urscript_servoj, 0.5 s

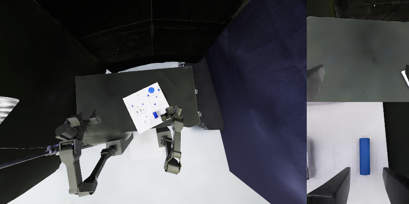R joints -24 77 43 -40 -11 -33, 253 -329 61, 33 6 -94, 18 -98 0, 33. L joints 0 70 74 -44 -1 0, 354 251 291, 78 1 -63, 1 -100 -1, 86. Camera 295 -185 918, 9 -2 -100, -17 -98 0
servoj([-0.4247, 1.3367, 0.7546, -0.7010, -0.1946, -0.5774]) # right
rq_move(157) # right
servoj([-0.0040, 1.2210, 1.2984, -0.7609, -0.0191, -0.0059]) # left
rq_move(0) # left

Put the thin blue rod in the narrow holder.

servoj([-0.4192, 1.3832, 0.7410, -0.6469, -0.1965, -0.5808]) # right
rq_move(154) # right
